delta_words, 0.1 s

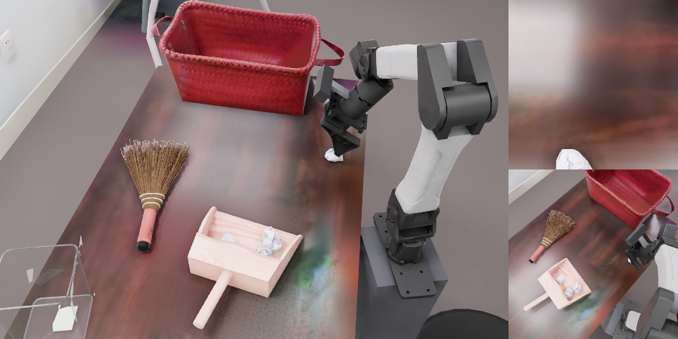R 202 789 824, -49 86 12, 20 -2 98, 73. Camera 837, 0 73 68, 100 0 0

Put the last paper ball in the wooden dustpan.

R left 5 down 19 near 13 tipnear 2
